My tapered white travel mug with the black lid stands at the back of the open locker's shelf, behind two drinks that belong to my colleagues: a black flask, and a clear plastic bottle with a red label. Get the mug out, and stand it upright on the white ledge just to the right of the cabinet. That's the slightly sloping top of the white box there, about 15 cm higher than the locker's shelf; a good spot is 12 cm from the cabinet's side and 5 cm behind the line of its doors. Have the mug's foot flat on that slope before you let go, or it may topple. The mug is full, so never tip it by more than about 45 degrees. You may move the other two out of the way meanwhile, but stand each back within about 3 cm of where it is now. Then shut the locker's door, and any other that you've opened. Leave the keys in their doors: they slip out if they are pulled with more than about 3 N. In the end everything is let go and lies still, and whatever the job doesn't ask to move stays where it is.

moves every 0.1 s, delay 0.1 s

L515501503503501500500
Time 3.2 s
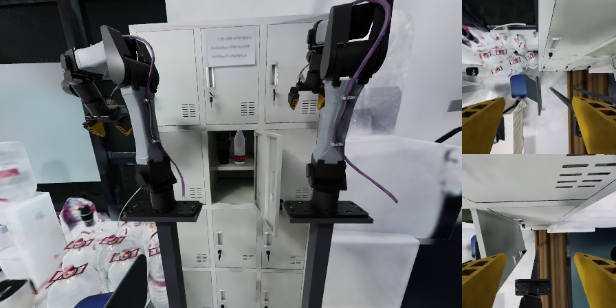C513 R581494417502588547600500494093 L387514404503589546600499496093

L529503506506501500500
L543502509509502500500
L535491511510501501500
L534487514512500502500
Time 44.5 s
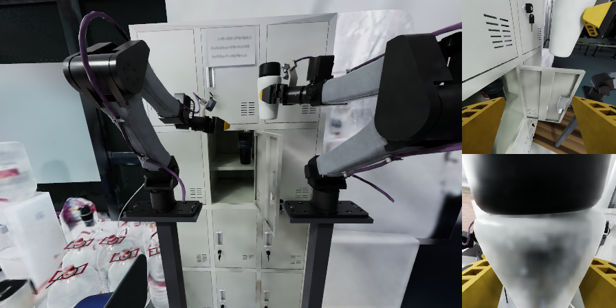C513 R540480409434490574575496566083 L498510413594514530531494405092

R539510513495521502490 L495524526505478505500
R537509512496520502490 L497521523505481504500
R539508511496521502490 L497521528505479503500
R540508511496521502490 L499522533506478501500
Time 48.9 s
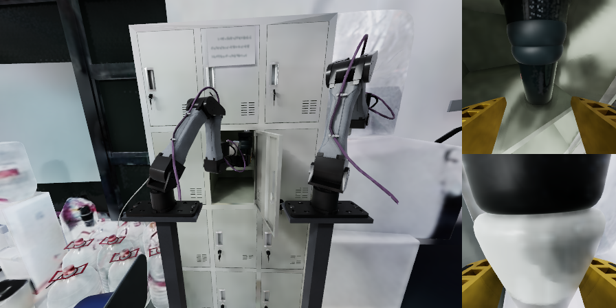C513 R647505454531497595595496469083 L516555461552506585585500448090

R509495510504505494490
R509493507505504494490
R509494507504504494490
R508498507504504495490
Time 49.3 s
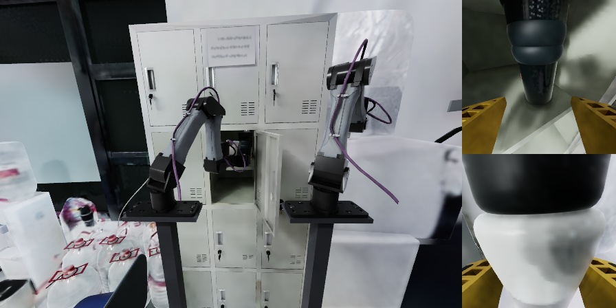C513 R648508455532496595595495468083 L516555461552506585585500448090

R507496506503504496490
R506497505503504496490
R506499505503504496490
R506502505503503496490
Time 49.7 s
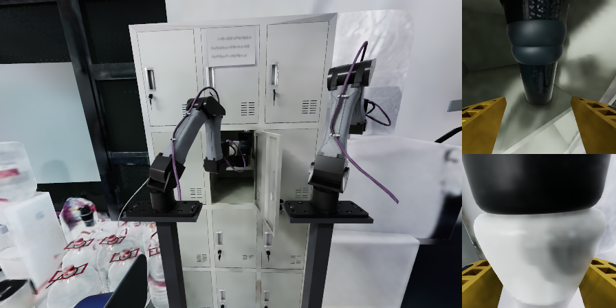C513 R649509456532495595594494468083 L516555461552506585585500448090

R506504505502503497490
R505503504501503497490
R505501503501503498490
R505501503501503498490
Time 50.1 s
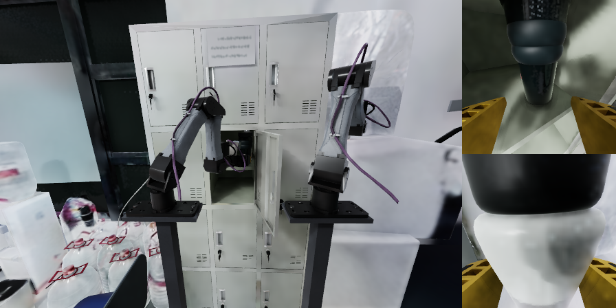C513 R649510456532494594594494467083 L516555461552506585585500448090

R505501503501503498490
R505501503501503498490
R504501503501503498490
R504501503
R503501502
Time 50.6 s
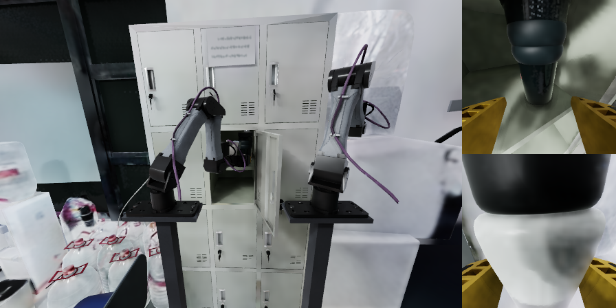C513 R649510457533492594594492466083 L516555461552506585585500448090

R503501501
R502501501
R502501501
hold
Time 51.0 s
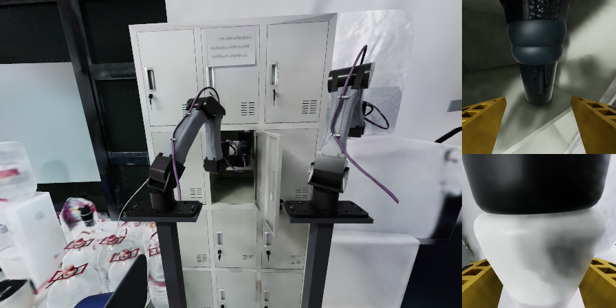C513 R650510457535491593593491465083 L516555461552506585585500448090

hold
hold
hold
R500504500 L506500509501498499500
R500506500 L512501517503497498500
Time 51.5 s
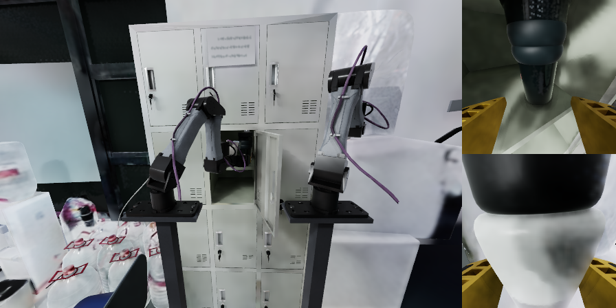C513 R650510457535491593593491464083 L516555461552506585585500448090

R500506500 L515502523502497499500
R500505500 L512505522
R499506500 L506506518498497501500
R499505500 L504508516497497501500
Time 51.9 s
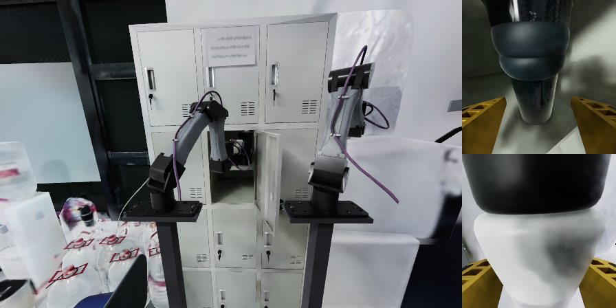C513 R650510457535491593593491464083 L522552468552500585585501448090

R499505500 L503512512496498502500
R499505500 L503513511495498502500
R499505500 L502512509496498502500
R499505499 L502510509496498502500
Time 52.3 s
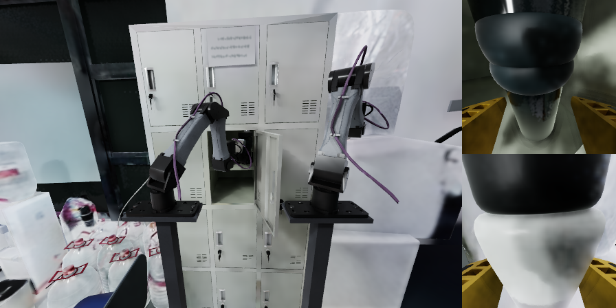C513 R650510457535491593593491464083 L524552472551500586586501449090

R499505499 L500511506496498502500
R499505499 L501510506496498502500
R499505500 L501510507497498502500
R499505499 L501510507497499501500
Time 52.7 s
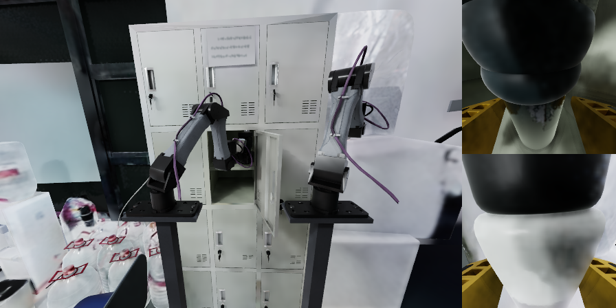C513 R650510457535491593593491464083 L525552474551500586586501449090

R499505499 L500510504497499501500
R499505499 L498510502497499502500
R499505499 L498509501497499501500
R499505499 L498509501497499501500
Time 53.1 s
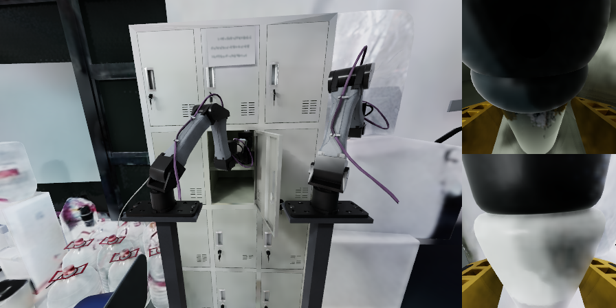C513 R650510457535491593593491464083 L525553475551501586586501449090

R499505500 L498508501497499501500
R500505500 L498507501497499501500
R500505500 L498505501498499501473
R500505500 L498502501499499500473
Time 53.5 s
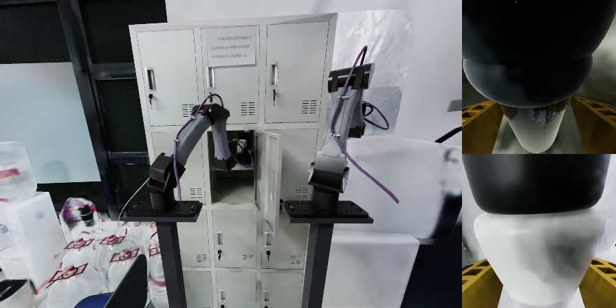C513 R650510457535490593593491464083 L525555475551503586586501449083

R500505500 L499501501500499500486
R500504500 L499501501500500500490
R500504500 L499501501500500500490
R501504500 L499501500500500500490
R501504500
R501504500
R501504500
R501504500
R501504500
R501504500
R501504500
R500504500
R500504500
R500504500
R500504500
R500504500
R500504500
R500504500
R500504500
R500503500
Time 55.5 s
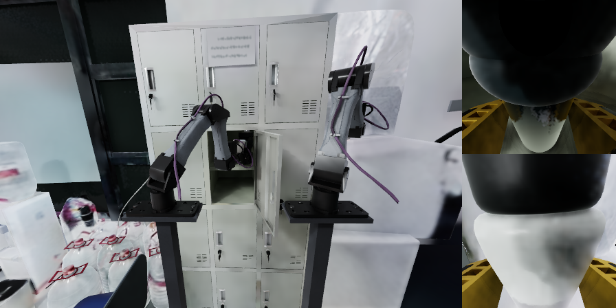C513 R650510457535490593593491464083 L525555475550503586586500450073

R500503500
R500502500
R500502500
R500502500
R500502500
hold
R500502500
R500502500
R500502500
hold
L500493500
R500501500 L500487500
L487485501500493500490
L474483502500486500490
R500501500499500501514 L460484504500479500490
R500501500499500501511 L451484506500474499490
R500499500500500500508 L459484507501478499490
R501474501507500494500 L454484508501476499490
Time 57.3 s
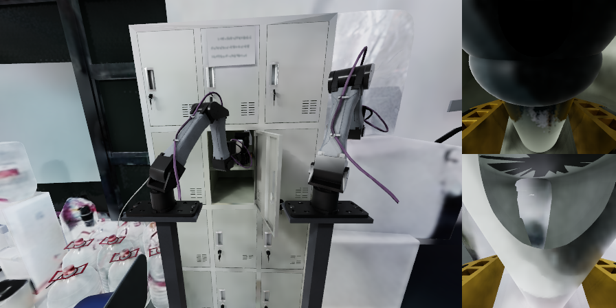C513 R650519457535501594594496465092 L518555475538504593593500462073

R501461501510500490500 L448484510501473499490
R501460501511500490500 L455484508501477499490
R501460501511500490500 L451484509501475499490
R501461501510500490500 L448484509501473499490
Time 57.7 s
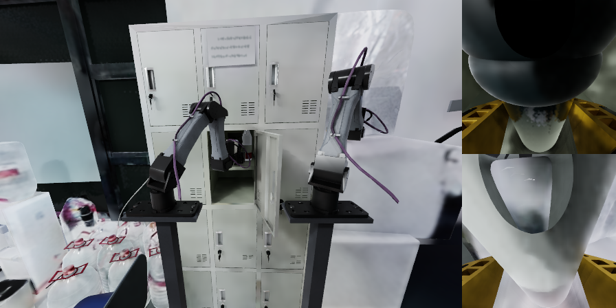C513 R650519457535502594594496465092 L506555477517504598598501483073

R500466500509500491500 L457484507501478499490
R498475495507500494500 L457484506501478499490
R496483490504500496500 L457485506501478499490
R494489487503500498500 L463489505501481499490
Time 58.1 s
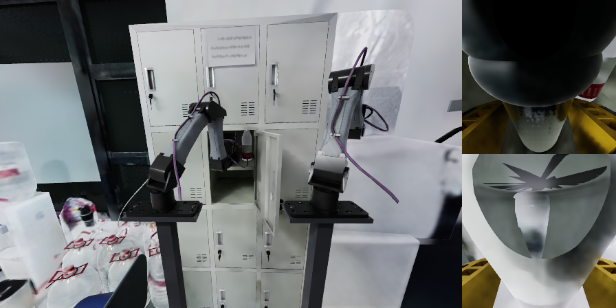C513 R650513457535494593593493465092 L497555478501504600600501499073

R492494485 L468492504501484499490
R492501482 L477497503501489499490
R493505481 L485502503501492499490
R492506481 L489501503501494499490
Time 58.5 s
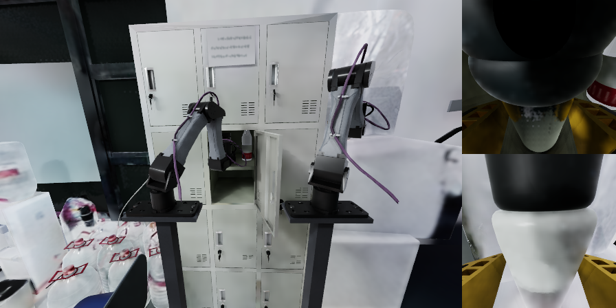C513 R649510454535491593593491464092 L491555479490504599599500510073

R491504482 L491501503501495500490
R490504478 L492501502500496500490
R489503474 L492501502500496500490
R486502466 L492501502499496500514
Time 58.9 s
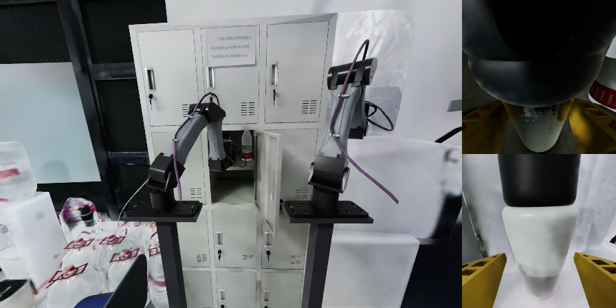C513 R648510449536491593593491463092 L490555479488503599599500512073

R483500461 L493501502499496500513
R479499458499497502500 L494501502499497500510
R477499457498497502500 L497496502
R480501468498496502500 L499494502
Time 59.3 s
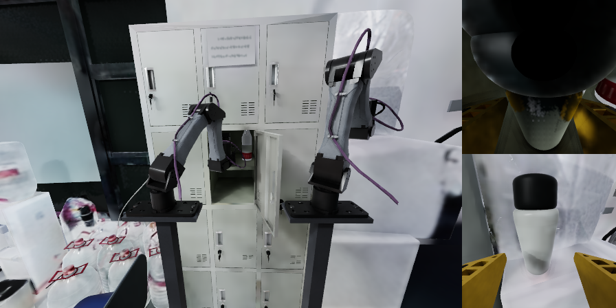C513 R644507435537490592592490462092 L488557479485505599599501515085

R474503474492494506500 L501494493
R468506477487492510500 L503494484
R464511476483492513500 L504494478
R462515475480492515500 L505492472
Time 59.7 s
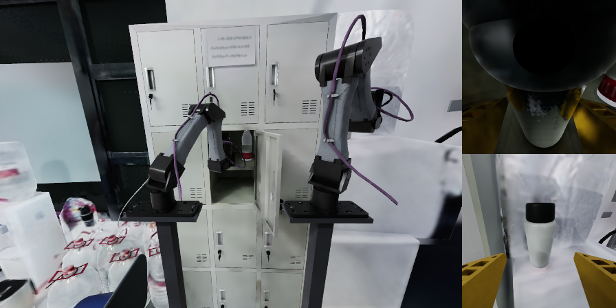C513 R637499428534491594593488465092 L487558478484506598599502516085

R463527476475491518500 L509484470504501498500
R467534479475491520500 L510478473506502497500
R464530480474489518494 L509476482505502497500
R458527480474487517494 L507474491506501496500
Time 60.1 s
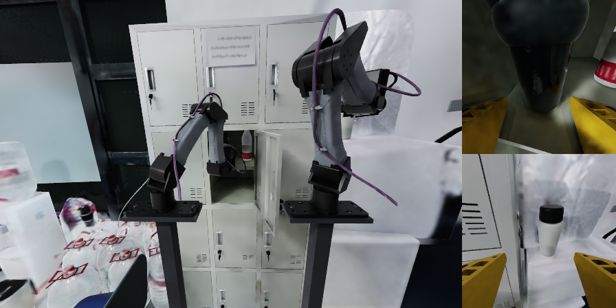C513 R627496420528509596596490473090 L488562469483510598599505516085

R463526483478488515500 L506473496507501496500
R460527484479486513488 L521475494506505496500
R458531484478484512488 L537476490504509496500
R462528486481485510494 L540476490504510496500
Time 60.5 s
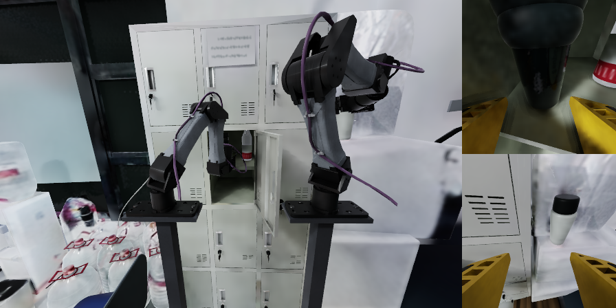C513 R619496416519525595598491483078 L489561468483509598599504516085

R460524487482483508485 L545477490503511496494
R457523488483481506485 L545478491502511497494
R461520490485482506492 L539480494501510497500
R458523490484480506484 L543479499501514497500
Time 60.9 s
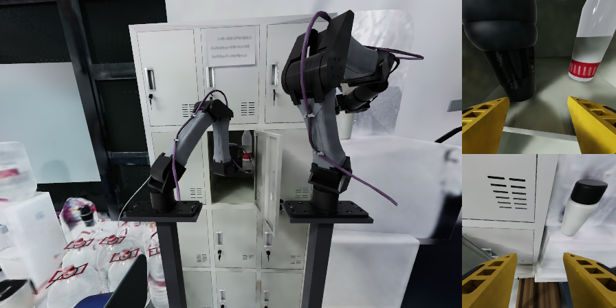C513 R611498413508539592599489496061 L501560465493510599600504507080

R453526492483477507484 L546479505501518497500
R448527491481474507477 L544480516501523497500
R445526490481473507484 L543481522502528497500
R444526488480473506478 L537483528502530497500
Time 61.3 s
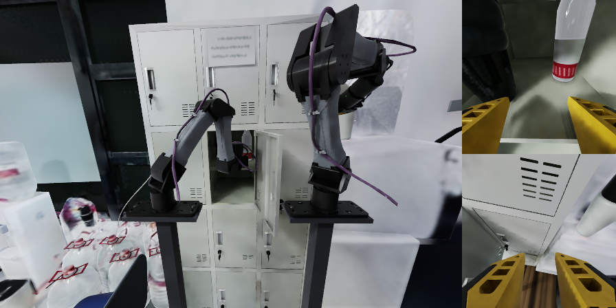C513 R602501412492551586598488517034 L510559468505512599600502495080

R444527486479474505485 L530487531502531499500
R445531485479476504484 L529493529501531501500
R446534484479478504490 L531501524500532503500
R458530484482483505500 L530507513499528504500
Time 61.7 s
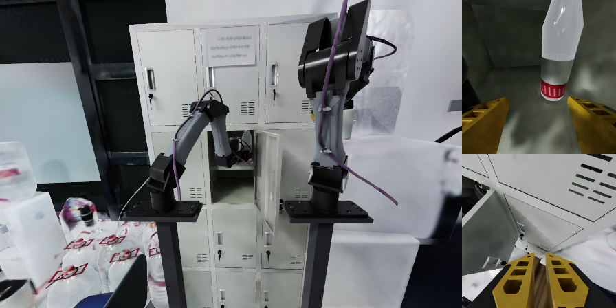C513 R587505412473563573590489543008 L515554480526508596597498474080

R461533485484486504495 L525508502499521504500
R460537487485488504500 L521506494499515503500
R458540488485488504500 L518503492500511503500
R460540489487490503500 L515500493501509502500
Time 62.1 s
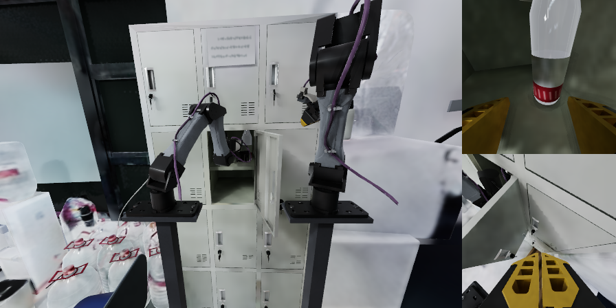C513 R573513411461571559579493561000 L518556483539511591592498461080

R465536492490492502500 L514499494502508502500
R468535493491494502500 L513498495502507502500
R478527493492497503500 L511498496502506501500
R483524493493499503500 L507498497502504501500
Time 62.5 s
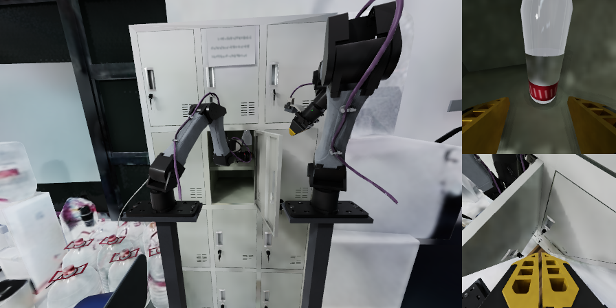C513 R564520411457574552573494569000 L520556483543511589590499457080

R484522493493499502500 L504498498
R481523492492497502500 L502498499
R483522491492498503500 L501498500
R487521491492499503500 L500498500
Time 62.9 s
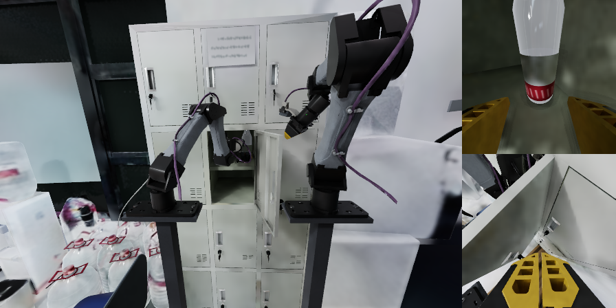C513 R560523412456574551571494571000 L521556482545511588589501454080

R488521490492499503500 L500498500
R488519490492499502500 L500497500
R488520489492499502500 L500497500
R488520489492499502500 L500497500
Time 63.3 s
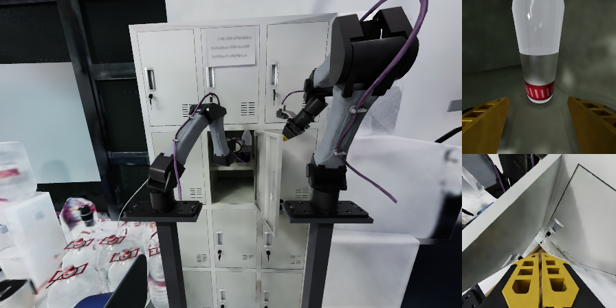C513 R558525412455574550569493572000 L521556482545511588589501454080

R490519489492499503500 L500498500
R492516489492500503500
R494515488492500503500
R494515487492500503500
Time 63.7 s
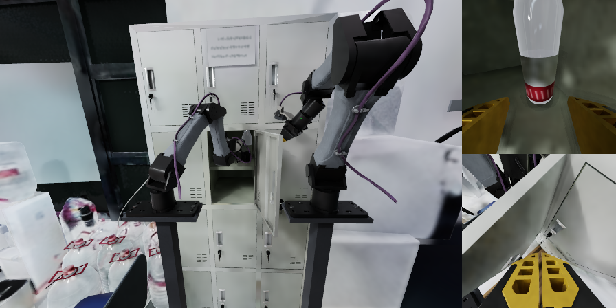C513 R557526413455574549569493573000 L521556482545510589589501454080

R495516487492500503500
R495516487492500503500
R495512489493500502500
R496507492495499502500
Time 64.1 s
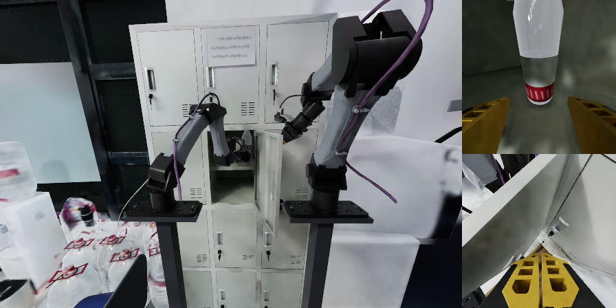C513 R556528411455576547569496572000 L521556482545510589589501454080

R497504493496500501500
R498504494496500501500
R499503495497500501500
R499502497
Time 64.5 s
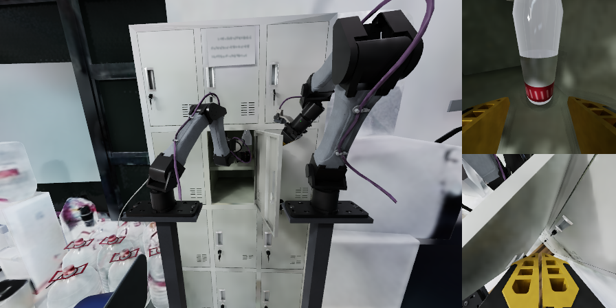C513 R555529410454576545569499573000 L521556482545510589589501454080

hold
hold
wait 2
L505500509499503500500
L509499517500506500500
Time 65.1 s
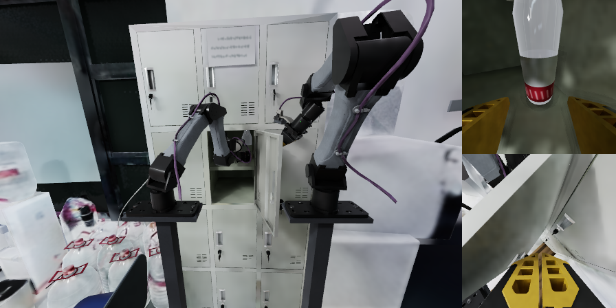C513 R555530409454577544569500573000 L521555483545510589589501454080

L513500525499505500500
L515505526497505501500
L512511525495503502500
L510514524494502503500
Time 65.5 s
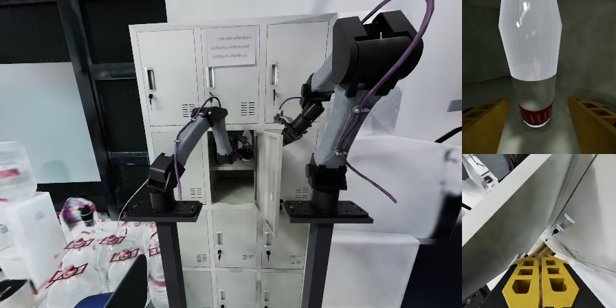C513 R555530409454577544569500573000 L527552491549504587587500451080

L506515518494502503500
L504515513494501503500
L500514507494501503500
L498512504495501503500
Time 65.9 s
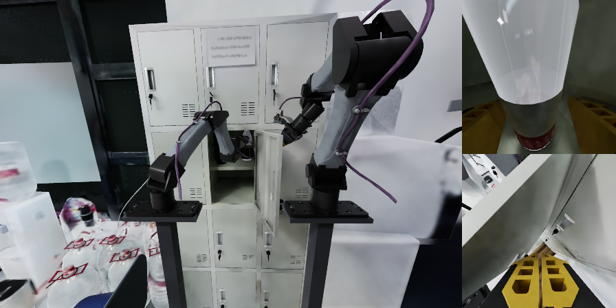C513 R555530409454577544569500573000 L530553495549506587587500451080

L498511502496501502500
L498509502496501502500
L497508503497501502500
L497508503497501502500
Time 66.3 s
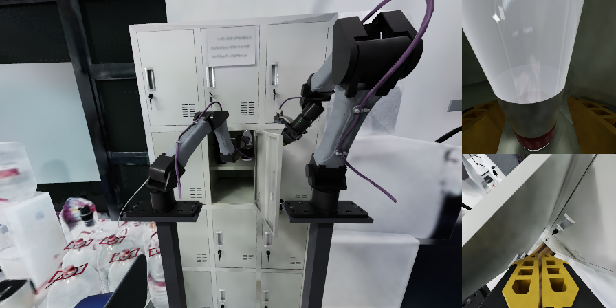C513 R555530409454577544569500573000 L530554495549508587587500451080

L497507502497501501473
L498506502498501501473
L498504501499501501486
L499503500499500501492
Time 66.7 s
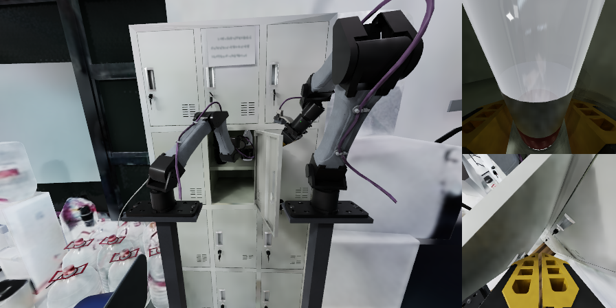C513 R555530409454577544569500573000 L530555496550509586586500450061

L499504500499500501492
L499503500499500501492
L495498495499497501490
L492493490499495501490
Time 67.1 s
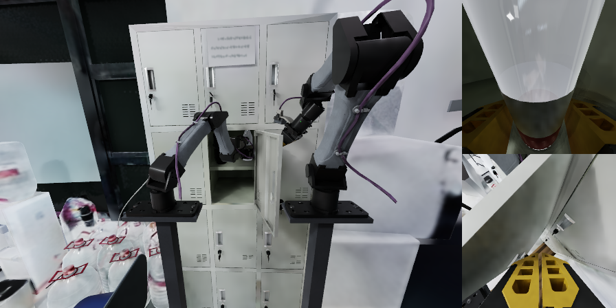C513 R555530409454577544569500573000 L530555496550509586586500449061

L483494478499487500490
L475495467498480500490
L471494464499473500490
L472494464499470499490
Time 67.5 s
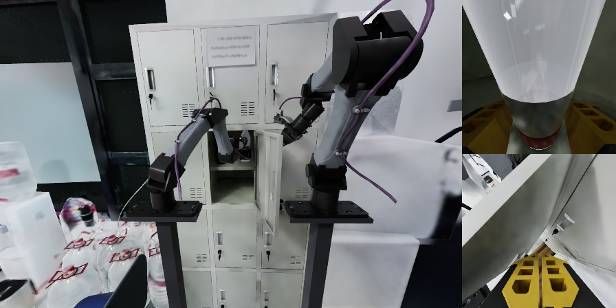C513 R555530409454577544569500573000 L525555490542510590590501457061

L472495467499470499490
L471495469499470499490
L474500479499476499490
L478505486499483499490
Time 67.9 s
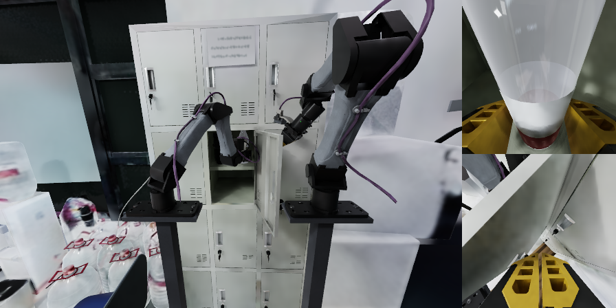C513 R555530409453577544569500573000 L521555481521510597598501479061

L483504491499488500490
L486504492499492500490
L488504493499493500490
L490504493499494500490
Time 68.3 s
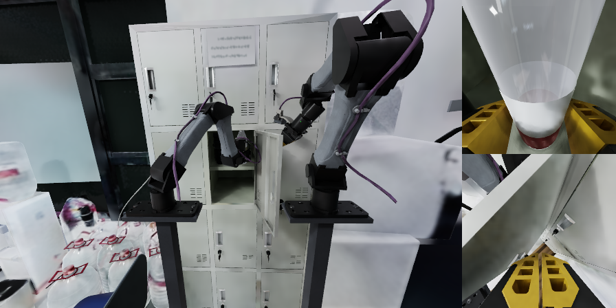C513 R555530409453577544569500573000 L518555480513509599599500486061

L491504493499495500514
L491504493499495500514
L493503494499496500511
L498496497501497499500
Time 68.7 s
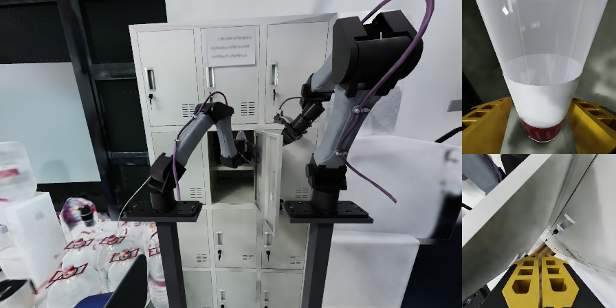C513 R555530409453577544569500573000 L516557479510511599599502490074

L501493499
L502493499
L501493489
L501493478
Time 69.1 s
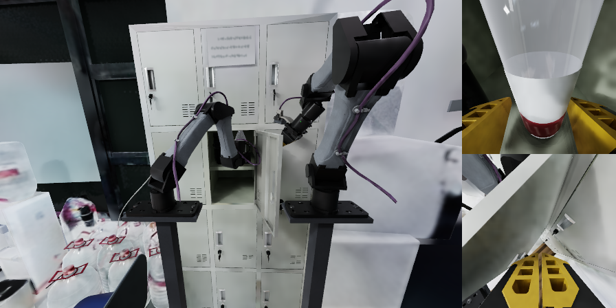C513 R555530409453577544569500573000 L515558478507512599600502493074

L500490470502501498500
L501479470505501496500
L502470483507501495500
L502469495508500494500
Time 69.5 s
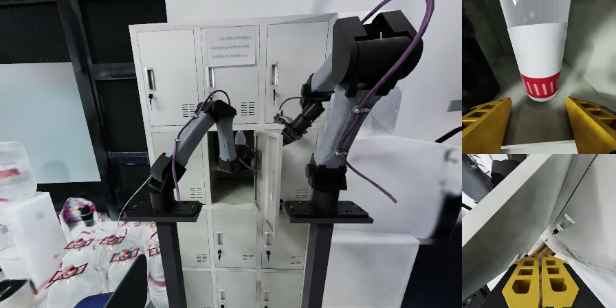C513 R555530409453577544569500573000 L514563467508518598599506491074

L501466489507500494500
L498465475504501494500
L499466476504501494500
L501464474504501494500
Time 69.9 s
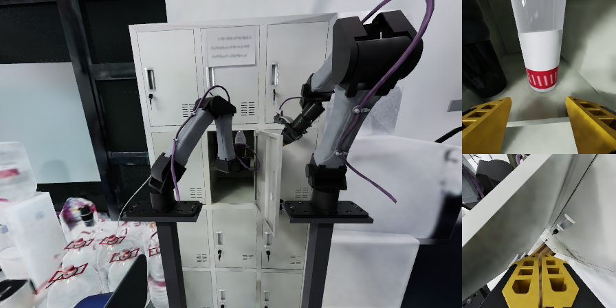C513 R555530409453577544569500573000 L513561461508518598599506491074

L499468472503501494500
L497474475502500496500
L499474476502501495500
L499477477501500496500
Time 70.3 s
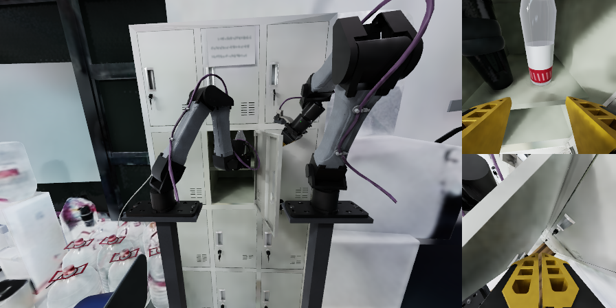C513 R555530410453577544569500573000 L512556451510518598599504489074

L497481474
L499483483
L498486487500500498500
L497488489
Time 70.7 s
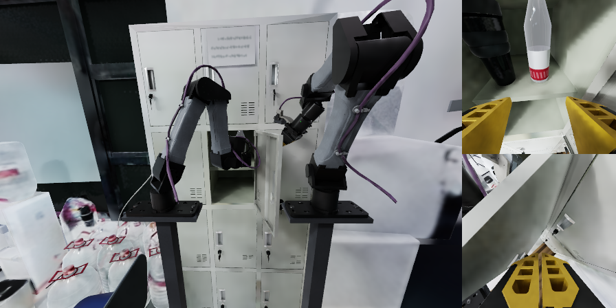C513 R555530410453577544569500573000 L512552444511518598599502488074

L497488487
L500488489
L500489491500501499500
L499490492
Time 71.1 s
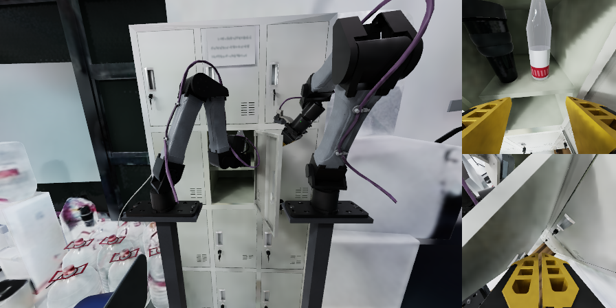C513 R555530410453577544569500573000 L511551440511520597599502488074

L499489492
L500489491500500498500
L500491493
L500491496
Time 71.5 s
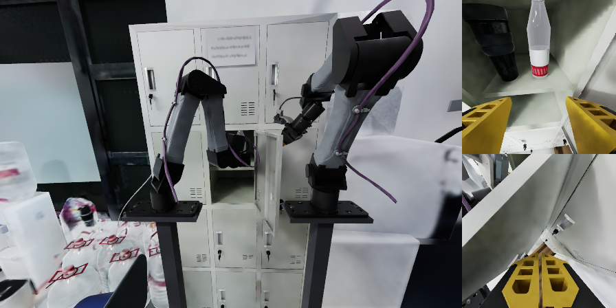C513 R555530410453577544569500573000 L511550437512520597599502488074

L499492499
L500493500
L500492500
L501492500
